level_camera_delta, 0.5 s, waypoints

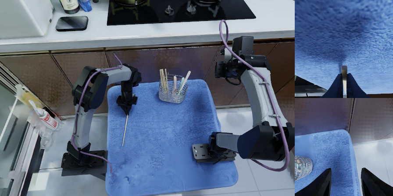R 330 586 504, 4 81 58, 100 0 -7, 35. L -118 806 406, -4 88 -48, 100 0 -9, 4. Camera 840, -1 85 53, 100 1 0

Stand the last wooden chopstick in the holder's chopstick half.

R500500500500500500501 L566324543556519460496
